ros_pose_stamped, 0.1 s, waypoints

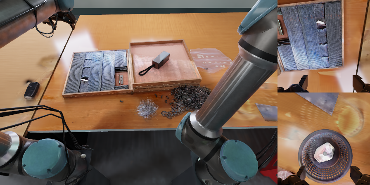R 508 -624 171, 0 0 -100, -34 94 0, 87. L 580 383 321, 34 -1 -94, 0 100 -1, 87. Camera -119 1 728, 60 2 -80, 1 -100 -1
right_pose: {position: {x: 0.5079, y: -0.6240, z: 0.1712}, orientation: {x: 0.172, y: -0.985, z: -0.002, w: 0.000}}
right_gripper: {position: 0.0871}
left_pose: {position: {x: 0.5804, y: 0.3826, z: 0.3207}, orientation: {x: -0.002, y: 0.985, z: -0.003, w: 0.174}}
left_gripper: {position: 0.0871}

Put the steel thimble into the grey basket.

finished: true
